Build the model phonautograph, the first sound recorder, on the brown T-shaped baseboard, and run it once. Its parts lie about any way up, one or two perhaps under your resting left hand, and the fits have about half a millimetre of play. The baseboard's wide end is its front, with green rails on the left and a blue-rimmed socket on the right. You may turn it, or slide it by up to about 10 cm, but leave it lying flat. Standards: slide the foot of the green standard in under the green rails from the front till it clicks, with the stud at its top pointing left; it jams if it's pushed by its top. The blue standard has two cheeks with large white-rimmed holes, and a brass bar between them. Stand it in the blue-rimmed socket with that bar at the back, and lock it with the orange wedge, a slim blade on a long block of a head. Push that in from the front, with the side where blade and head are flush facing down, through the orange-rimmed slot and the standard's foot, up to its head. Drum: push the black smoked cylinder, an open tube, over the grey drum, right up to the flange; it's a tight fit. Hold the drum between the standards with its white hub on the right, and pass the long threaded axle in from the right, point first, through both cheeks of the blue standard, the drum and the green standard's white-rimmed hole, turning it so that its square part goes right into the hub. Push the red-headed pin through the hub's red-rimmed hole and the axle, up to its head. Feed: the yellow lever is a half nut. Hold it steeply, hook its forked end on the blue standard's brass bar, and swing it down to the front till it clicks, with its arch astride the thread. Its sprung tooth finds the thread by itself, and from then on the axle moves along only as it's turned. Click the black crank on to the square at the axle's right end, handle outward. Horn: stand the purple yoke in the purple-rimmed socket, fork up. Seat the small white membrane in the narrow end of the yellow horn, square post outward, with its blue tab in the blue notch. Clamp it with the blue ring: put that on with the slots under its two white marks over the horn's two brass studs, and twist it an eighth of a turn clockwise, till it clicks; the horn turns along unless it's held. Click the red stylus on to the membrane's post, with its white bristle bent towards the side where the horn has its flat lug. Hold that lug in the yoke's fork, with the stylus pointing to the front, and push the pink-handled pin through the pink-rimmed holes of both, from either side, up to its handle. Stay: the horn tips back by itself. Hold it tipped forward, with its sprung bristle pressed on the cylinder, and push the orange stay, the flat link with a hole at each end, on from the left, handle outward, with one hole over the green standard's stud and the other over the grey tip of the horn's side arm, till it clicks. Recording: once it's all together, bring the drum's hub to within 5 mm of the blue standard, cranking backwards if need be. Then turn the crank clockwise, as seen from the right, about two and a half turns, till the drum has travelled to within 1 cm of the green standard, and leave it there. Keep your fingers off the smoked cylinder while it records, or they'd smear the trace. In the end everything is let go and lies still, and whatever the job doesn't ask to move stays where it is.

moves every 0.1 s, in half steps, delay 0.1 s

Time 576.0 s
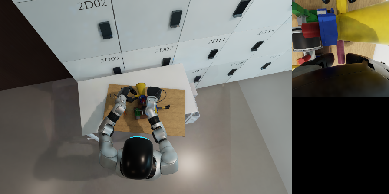C569 R516768353482598502495497600020e528741288 L492762351586551502487517598020e452739294

R523456489500502504505 L448476497500500500505
R535464479502504510505 L447480494498498499505
R551478465502506514505 L441502484498492504506
R559484457502508519505 L438520476500486509506
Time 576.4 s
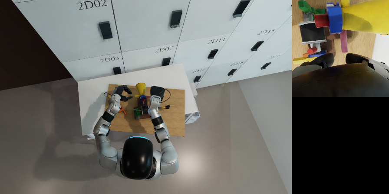C569 R521763350478598502497498600020e532743287 L483759351585552504485516598020e447737293

R549486464503506517505 L449524477500486509506
R547486463501506521505 L451528476503484512509
R552490458499506524505 L450538471506480516509
R564492451500508527505 L443548466506476519508
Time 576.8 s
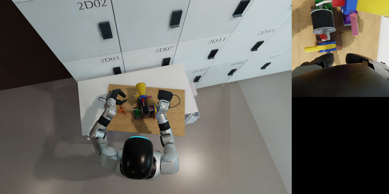C569 R531761343469595504502497600020e539749282 L474764346581558511477515596022e442740287

R564488451502508528505 L448542466508476520507
R564488451503510526505 L448540466507476521507
R564488451503510526505 L451542463507476521506
R565492449500510527505 L458542464506478519506
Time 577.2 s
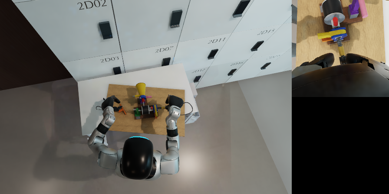C569 R542760335457590507509497600020e547752274 L466773340571566523462509592024e439746279

R567490450500510527505 L464540469507480517506
R567492450500508527505 L466540470507482517506
R569492449502508528505 L479540479505486513505
R569492449502508528505 L493538488502492510505
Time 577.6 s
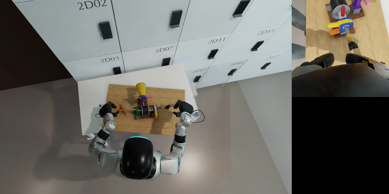C569 R554759326445583510516499599020e553754267 L460780334562572533452502588025e440751271

R570490448502510528505 L501538494501494507505
R568490447502510528505 L498534490499496506505
R571492446502510528505 L498522490498500504505
R568494448501510525505 L496512494498500504505
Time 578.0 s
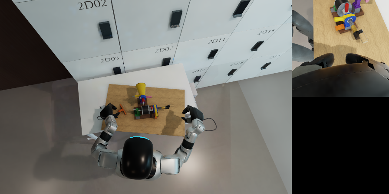C569 R566758318434574514522501598020e558753261 L460784334558573537449498586025e442753270

R546494465500506518505 L497510492496500503505
R540496468501506516505 L497510492496500503505
R537498469501504516505 L497510492497500501505
R541498467500506513505 L497508492497500501505
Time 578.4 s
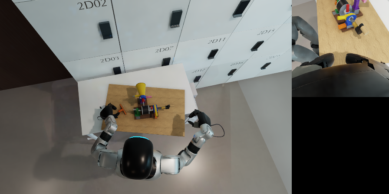C569 R574757312427567518526503597020e561752257 L460785334558573536449498586025e442753269

R534496472501504512505 L497504496499500502505
R524496478500504509505 L498502499499500502505
R520498481500502509505 L498502499500500500505
R520498481499502506505 L498500499500500500505
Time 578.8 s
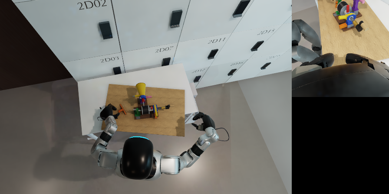C569 R579757309424562520528504596020e563751255 L460786333558574536449498586025e442753269

R520498481499502506505 L500500500500500500505
R520498481501502507505 L500498500500500500505
R518498482501504507505 L500500500500500500505
R520496481501504507505 L500500500500500500505
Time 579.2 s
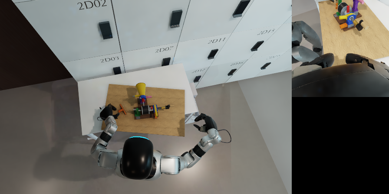C569 R581757307422560520529505596020e564750255 L460786333557574535449498586025e442753269

R514496485500502504505 L502500501500500500505
R511496487499500502505 L502498501500500500505
R506498492499500502505 L502498501500500500505
R506498492499500502505 L502498501500500500505
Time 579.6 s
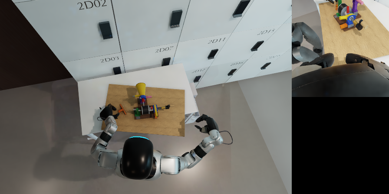C569 R583756306422558521530505595020e565750254 L460786333557574535449499586025e442753269

R506498492501500503505 L502498501501500498505
R504496491502500501505 L502500501501500498505
R504498493502502501505 L502500501501500498505
R502498496500502500505 L500500500500500500505
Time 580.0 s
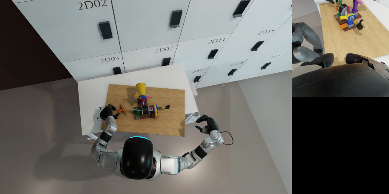C569 R583756305421558521530506595020e565749254 L460786333557574536449498586025e442753269

R501498498500500500505 L498500499500500500505
R500500500500500500505 L498500499500500500505
R500500500500500500505 L498500499500500500505
R500500500500500500505 L500500500500500500505
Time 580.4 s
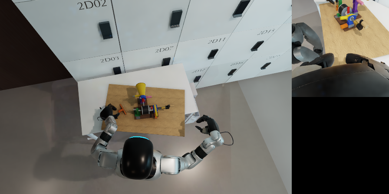C569 R583756305421558521530505595020e565749253 L460786333557574536449498586025e442753269

R500502500500500500505 L500500500500500500505
R500502500500500500505 L506510505500500500505
R500500500500500500505 L512516508500500500505
R500500500500500500505 L513522509500500500505
R500500500500500500505 L508514506499500502505
R500500500500500500505 L508512506499500502505
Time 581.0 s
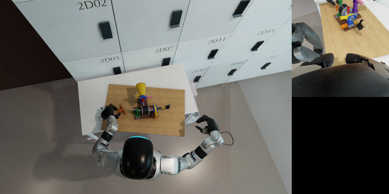C569 R583756305421558521530505595020e565749253 L461788334558573536448499586025e444754269

R500500500500500500505 L510510507501500503505
R500500500500500500505 L512514508501500503505
R500500500500500500505 L512514508501500503505
R500500500500500500505 L512514508499502502505
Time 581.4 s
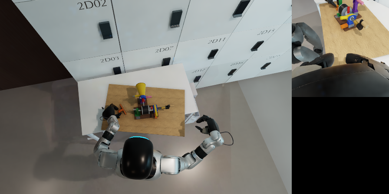C569 R583756305421558521530505595020e565749253 L462790335557574537448498585025e446754270

R500500500500500500505 L509510504500502500505
R500500500500500500505 L505504503500502500505
R500500500500500500505 L505502503502502501505
R500500500500500500505 L504502500499500502505
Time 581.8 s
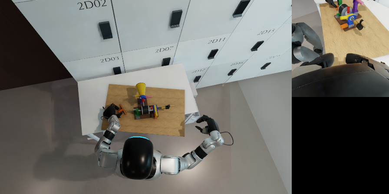C569 R583756305421558521530505595020e565749253 L463791336557573536448498585025e447755271

R500500500500500500505 L503502499499500502505
R500500500500500500505 L503502499499500502505
R500500500500500500505 L502500501500502500505
R500500500500500500505 L502500501500502500505
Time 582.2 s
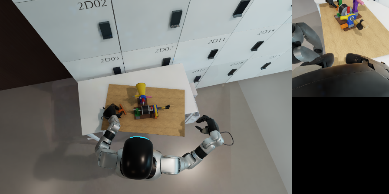C569 R583756305421558521530505595020e565749253 L463791336557574536448498585025e447755271

R500500500500500500505 L502500501500500500474
R500500500500500500505 L502500501500500500474
R500500500500500500505 L500500500500500500484
R500500500500500500505 L500500500500500500490
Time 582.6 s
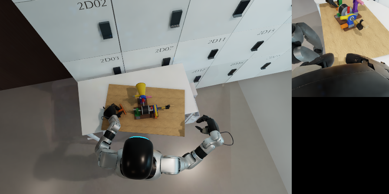C569 R583756305421558521530505595020e565749253 L464791336557574536448498586014e447755271

R500500500500500500505 L500500500500500500490
R500500500500500500505 L500500500500500500490
R500500500500500500505
R500500500500500500505
R500500500500500500505
R500500500500500500505
R485502526503492495505 L496486498
R470502552506482487505 L495472497
R461504566508478484505 L497462496
R458506564508476484505 L503456508508504502490
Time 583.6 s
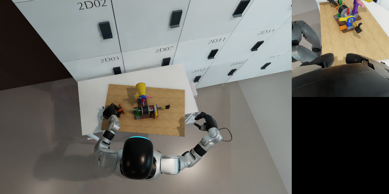C569 R580755310422560519524501597020e565749256 L463789335557574536448498586014e446754271

R453504564509476482505 L505450518516508503490
R454504558508476484505 L505452522519510507490
R450502558509476482505 L505454518521514508490
R444500560511476481505 L505452513525518508490
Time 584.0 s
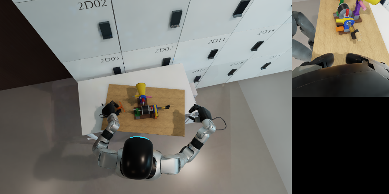C569 R573755321426566512510493599020e564749263 L463781338556573539452490587014e444753272

R449498553511478483505 L505456509523518507490
R447496550511476481508 L509460504523518507490
R441494551512474479508 L513462502524520510490
R445494544511478483507 L512466499522518509490
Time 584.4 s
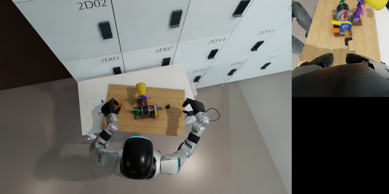C569 R564755330432573507495486599021e562748268 L464775339556571543462476589014e440751271

R443494543513476482513 L520466496522518511490
R438490545516474481512 L525466494523520511490
R444490537515478483511 L521472494520518510490
R440492535513476482515 L532476493518518509490
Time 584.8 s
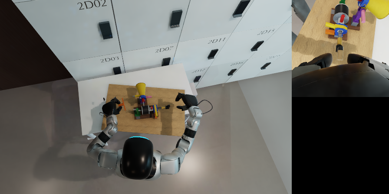C569 R555753337438579504480479596027e560746273 L467770339557569545475463589014e438750270

R432488538517474479513 L546478492518520509490
R444488533514478485511 L539484493514516507490
R442490527515476483515 L536488495511512505490
R432488529519472480513 L535492497507508504490
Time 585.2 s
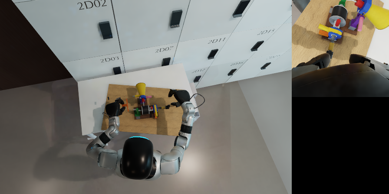C569 R546752342446584503465474590035e557745278 L473767337558568544486455588014e438749270

R444488524516478486511 L525494499505504503490
R441488520517478484515 L509496500
R433486523518474482513 L501496503
R420484523522466477513 L501494503
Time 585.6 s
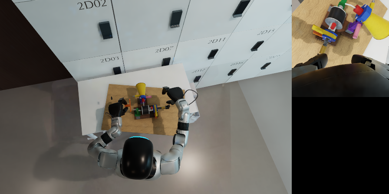C569 R536751346453588504451470582044e555744281 L477767337558569544490453588014e439750272

R419488520523464476510 L499494502
R420492514523464476509 L497496501
R421492511523464476507 L499496502
R426494506523464476506 L499496502
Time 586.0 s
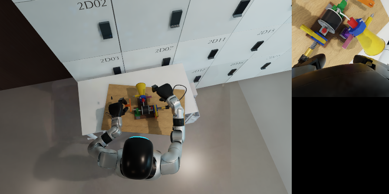C569 R524750349464593507432469566049e552741285 L477767337558568544490453587014e439750272

R429494503523464476506
R433498501522462477506
R438500499520464477505
R456498499514474485505
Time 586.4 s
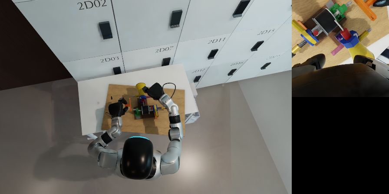C569 R513750349475596512416472546050e549738288 L477766337558568545489452587014e439750272

R462498497514476485505
R464498496514474485505
R466496497514476485505
R470498497512478484505
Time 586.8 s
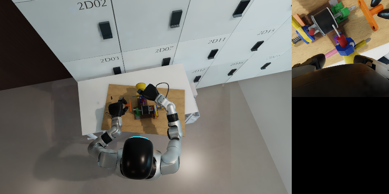C569 R508752348483597516408478532050e548736290 L477766337558568545489452587014e439750272

R473498496512478486505
R475498497512478486505
R479496498510482489505
R483498498511482487505
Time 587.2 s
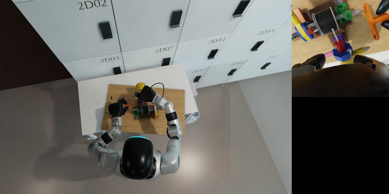C569 R505754347489598519403485520050e547734291 L477766337558568545489452587014e439750272

R484500497512478484505
R484500497511476481505
R489496499508484488505
R493492501505492494505
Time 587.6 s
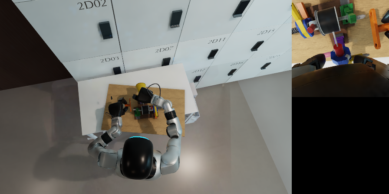C569 R503755346495597522401493508050e546733292 L477766337558568545489452587014e439750272

R494488504504498500505
R495486506504500500505
R495486506504500500505
R495486506504500500505
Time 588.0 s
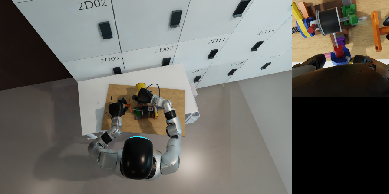C569 R503756346496597523400495506050e546732293 L477766337558568545489452587014e439750272

R496488505504500502505
R496490503502500501505
R496494503502500501505
R497496501500500500505
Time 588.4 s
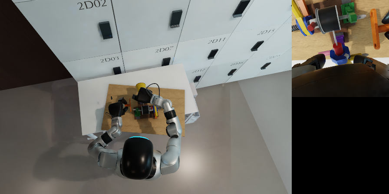C569 R503754346496597524400495506050e546732293 L477766337558568545489452587014e439750272

R498500499500498500505
R498500499500500500505
R498502499500500500505
R498500499500500500505
R500502500500500500505
R500502500500500500505
R499512502499500502505
R497522505498500504505
R501528507496502503505
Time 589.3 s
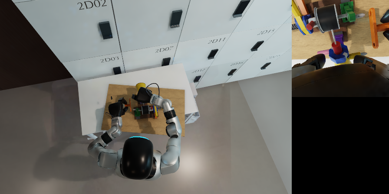C569 R502754347495597525400494506050e545731293 L477766337558568545489452587014e439750272

R503522504497502501505
R501516503498500499505
R500516504498500499505
R500520504498500499505
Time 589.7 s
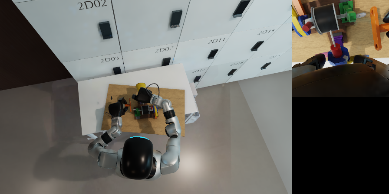C569 R502758347494597523400493507050e545732293 L477766337558568545489452587014e439750272

R500518504499500502505
R500516504499500502505
R501512503498500499505
R501506503499500497505
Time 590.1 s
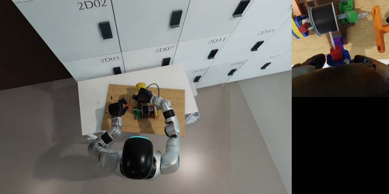C569 R502760348493597522401491507050e544732293 L477766337558568545489452587014e439750272

R502506501499500497505
R502506501499500497505
R502504501501502498505
R503504499499502497505
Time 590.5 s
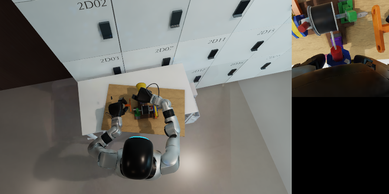C569 R502760348493597522401491506050e543731294 L477766337558568545489452587014e439750272

R503504499499502497505
R503504499498500499505
R504504500498500499505
R503504499498500499460
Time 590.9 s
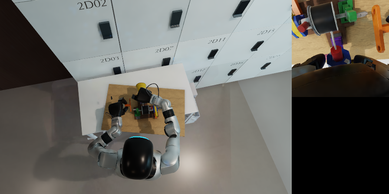C569 R502760348493597523401491506050e543731294 L477766337558568545489452587014e439750272

R503504499498502499460
R504504500500502500460
R503502499500500500462
R503502499500500500462
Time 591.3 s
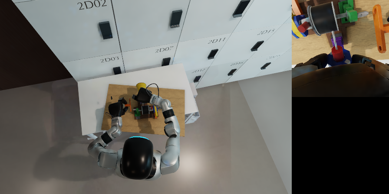C569 R502761348494597522401492507041e543731294 L477766337558568545489452587014e439750272

R501502498500500500462
hold
hold
hold
hold
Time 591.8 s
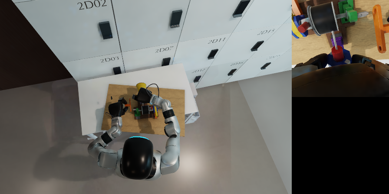C569 R502761348493597523401492507041e544732293 L477766337558568545489452587014e439750272

R503504495511502501490
R503506490523506502490
R500502491532504502490
R500504491533502501490
R498502495533500501490
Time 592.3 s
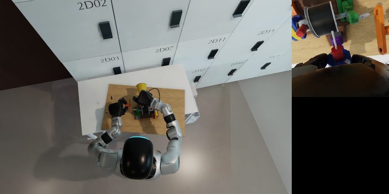C569 R502762347491593535401488508041e547738289 L477766337558568545489452587014e439750272

R501504494532500502490
R500504496532500502490
R498504495532500502490
R498504495533500501490
